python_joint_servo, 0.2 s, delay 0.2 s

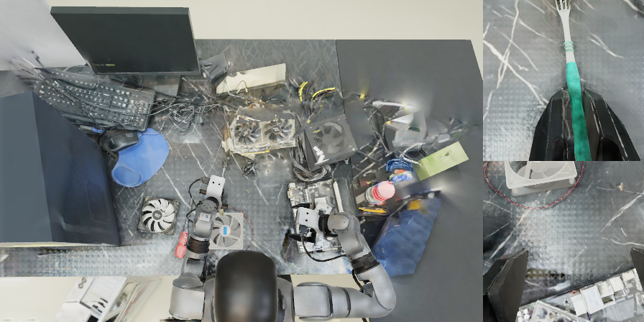R joints -2 -66 3 -24 28 22 62, 203 -143 116, 13 71 -70, 98 -18 -1, 79. L joints -23 7 -6 -13 1 73 -6, 328 92 12, 64 -18 -75, -28 -96 0, 11. Camera 76 27 1081, 32 -1 -95, 1 -100 1
right.servo_j([-0.040, -1.158, 0.044, -0.427, 0.493, 0.390, 1.082])
right.gripper.move(0.079)
left.servo_j([-0.406, 0.131, -0.111, -0.227, 0.025, 1.274, -0.113])
left.gripper.move(0.011)

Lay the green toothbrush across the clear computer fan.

right.gripper.move(0.080)
left.servo_j([-0.412, 0.252, -0.134, -0.416, -0.023, 1.386, -0.253])
left.gripper.move(0.000)
